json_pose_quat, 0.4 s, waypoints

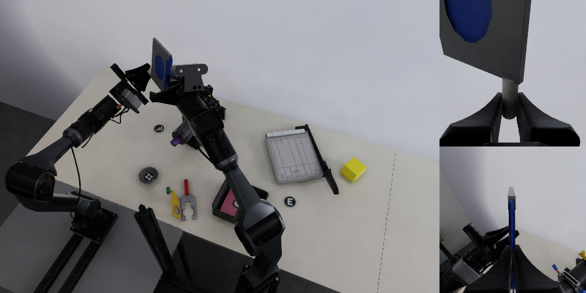R 283 73 538, 62 76 -20, 71 -65 -28, 2. L 366 203 461, 84 -44 31, 16 -35 -93, 15. Camera -275 -278 1154, 54 21 -82, 36 -93 0
{"right": {"position": [0.283, 0.073, 0.538], "rotation": [0.354, -0.739, -0.227, -0.526], "gripper": 0.002}, "left": {"position": [0.366, 0.203, 0.461], "rotation": [0.334, -0.360, 0.464, -0.737], "gripper": 0.015}}

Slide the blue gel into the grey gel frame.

{"right": {"position": [0.292, 0.084, 0.537], "rotation": [0.355, -0.736, -0.226, -0.531], "gripper": 0.000}, "left": {"gripper": 0.000}}
